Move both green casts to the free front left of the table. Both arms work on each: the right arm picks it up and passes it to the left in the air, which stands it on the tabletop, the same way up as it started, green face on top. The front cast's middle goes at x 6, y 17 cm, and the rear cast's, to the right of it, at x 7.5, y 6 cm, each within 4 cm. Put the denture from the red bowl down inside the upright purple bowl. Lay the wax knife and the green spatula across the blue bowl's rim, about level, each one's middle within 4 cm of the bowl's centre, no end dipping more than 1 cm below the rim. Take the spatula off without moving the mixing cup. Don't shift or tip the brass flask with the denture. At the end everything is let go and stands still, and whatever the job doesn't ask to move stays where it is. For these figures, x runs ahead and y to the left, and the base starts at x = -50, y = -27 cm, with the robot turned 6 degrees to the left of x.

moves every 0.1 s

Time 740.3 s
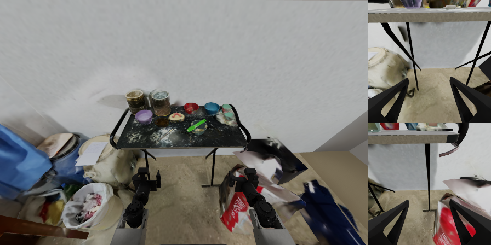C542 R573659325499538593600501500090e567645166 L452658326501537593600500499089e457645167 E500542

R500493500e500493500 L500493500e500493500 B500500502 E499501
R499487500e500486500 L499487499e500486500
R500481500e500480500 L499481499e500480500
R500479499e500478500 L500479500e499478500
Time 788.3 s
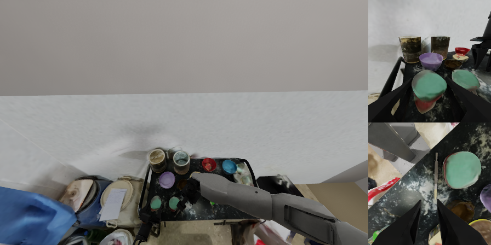C543 R502708301486598485424499565034e603628261 L454701299530507595595500470068e436636157 E500542

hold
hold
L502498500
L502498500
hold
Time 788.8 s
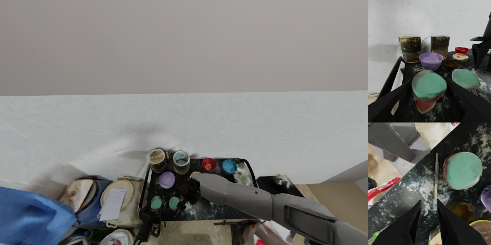C543 R502709301486598485424499565034e603629261 L454701299530507595595500470068e436636158 E500542

hold
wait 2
R495506506501500500493 L500507499
R491511511501500500493 L500512499
R490511510 L500513500
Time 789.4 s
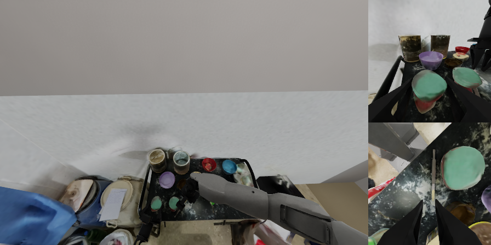C543 R500712303486598485424499565027e600629262 L454704298530507595595500470068e437637159 E500542

R493509505 L500509500
R497509502 L500504500
R501510502 L500503500
R501508501 L501503500
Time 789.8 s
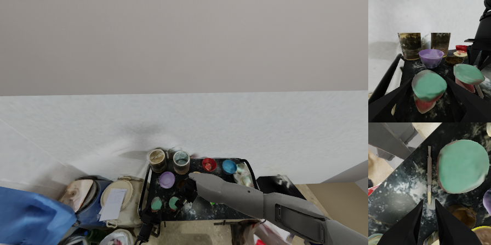C543 R499715305486598486424498565027e597630262 L454706298530507595595500470068e437637160 E500542

R500506500 L501503500
R499505499 L500501500501500499517
R499506500 L500499500501500500517
R500507500 L500499500500500500515
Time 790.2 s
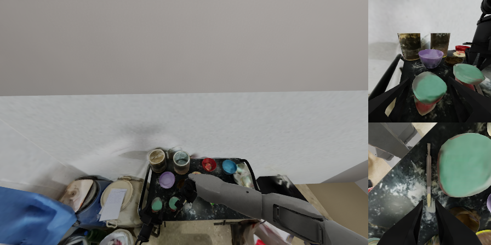C543 R499718305486598486424498565027e596631262 L454707299530505595595500470081e437638161 E500542

R501505499
R501502499
hold
hold
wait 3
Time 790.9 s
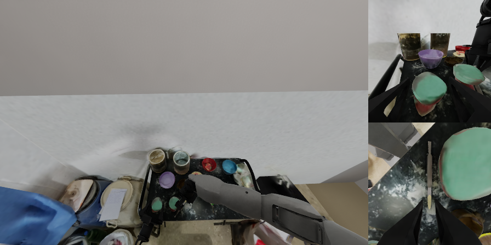C543 R499720305486598486424499565027e596631262 L454707299530505595595500470083e437638161 E500542

R500499500500500500473
R500499500500500500473
R500499500500500500488
hold
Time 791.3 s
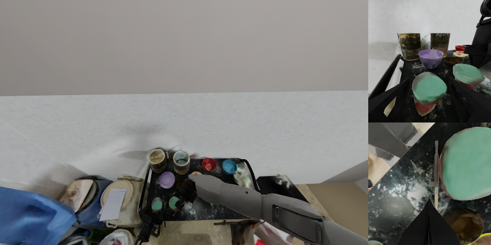C543 R499720305486598486424499565000e596631262 L454707299530505595595500470083e437638161 E500542

hold
hold
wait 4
R501484501500500500514 L498492491
R503469502500500500507 L495484482
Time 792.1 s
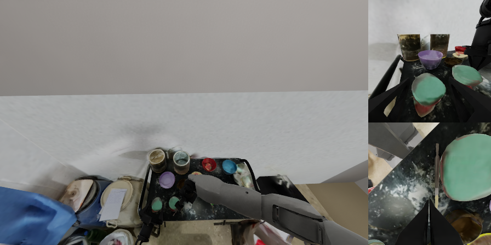C543 R499717303486598485423499564005e597631262 L455704298530504595595500469083e437637159 E500542

R502460502500500501518 L494481478
R504459507500501501512 L492484478
R504459506500501500509 L492484481
R503475503 L496488489
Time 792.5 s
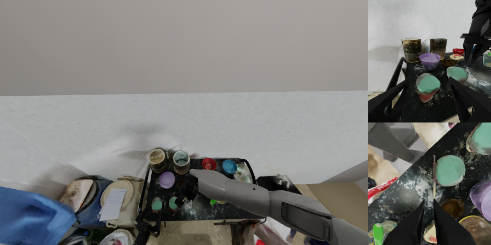C543 R499704304486598484423499564019e601628264 L453699291530505595595500469083e435632151 E500542

R500493501501500500512 L494488484
R501504500500500499511 L492486479
R500505497499500499506 L491485477
R500508499 L493493477
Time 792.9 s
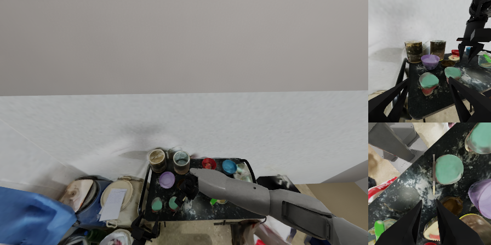C543 R499703305486598485423499564030e601627264 L450694283530505595595500470083e433626145 E500542

R499509499 L494497482
R500509499 L495497486
R500507498 L495497489
R500505499 L497497492
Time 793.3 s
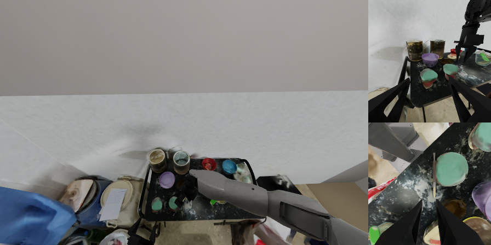C543 R499706304486598484424499565030e600628264 L448694278530506595595500470083e432623141 E500542

R499504500 L498498496
R500505500 L499498499
R500507499 L499497500e507500499
R500507499 L499497501e508500499
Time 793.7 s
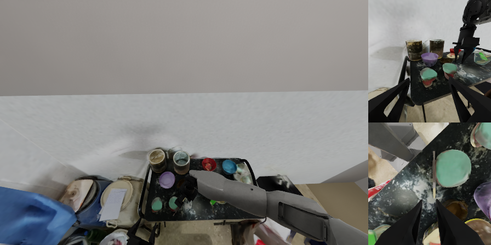C543 R499709305486598485424499565030e599629263 L448694277531506595595500469083e432623141 E500542

R500505499 L498498501
R500502499 L501498500
hold
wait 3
R497496500499499505500
